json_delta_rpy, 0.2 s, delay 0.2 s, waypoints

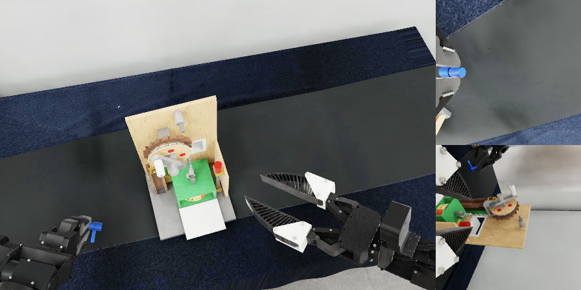R 418 -114 226, 68 68 -28, 71 -71 -1, 49. L 475 245 61, 53 -24 -81, 73 -37 58, 14. Camera 151 24 1007, 43 -10 -90, -22 -97 0

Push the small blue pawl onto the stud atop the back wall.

{"right": {"position": {"x": 0.1, "y": -0.4, "z": -0.2}, "rotation": {"roll": 0.1, "pitch": 0.3, "yaw": -0.4}, "grip": 0.59}, "left": {"position": {"x": -27.7, "y": -11.3, "z": 2.3}, "rotation": {"roll": 14.6, "pitch": -11.2, "yaw": -12.1}, "grip": 0.00}}
